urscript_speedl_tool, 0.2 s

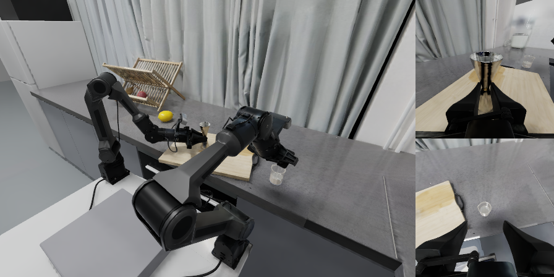R 201 352 473, 46 77 44, 69 1 -73, 74. L -15 431 726, 97 18 15, 15 1 -99, 18. Camera 499, 0 51 86, 100 0 0

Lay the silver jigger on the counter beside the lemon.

speedl(in_tool([0.000, 0.000, 0.000, 0.00, 0.00, 0.00]), a=5) # right
rq_move(65) # right
speedl(in_tool([0.049, -0.001, -0.008, 0.00, 0.00, 0.00]), a=5) # left
rq_move(231) # left
